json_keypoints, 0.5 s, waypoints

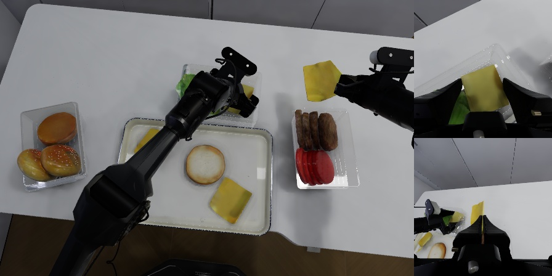R 510 -245 185, 67 34 -66, 19 -94 -29, 1. L 532 -30 39, 46 -28 -84, -54 -84 -1, 87. Camera 156 11 759, 33 3 -95, 11 -99 1
{"right": {"points": [428.8, -285.7, 264.3, 507.6, -235.3, 188.3, 511.5, -255.3, 182.1]}, "left": {"points": [477.6, 3.7, 140.4, 503.7, -74.8, 38.4, 561.3, 15.1, 39.9]}}

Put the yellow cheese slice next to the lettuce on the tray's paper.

{"right": {"points": [428.8, -285.6, 264.3, 507.7, -235.9, 188.1, 511.4, -254.8, 182.3]}, "left": {"points": [475.2, 4.5, 148.2, 501.9, -72.5, 46.0, 558.2, 14.7, 47.7]}}
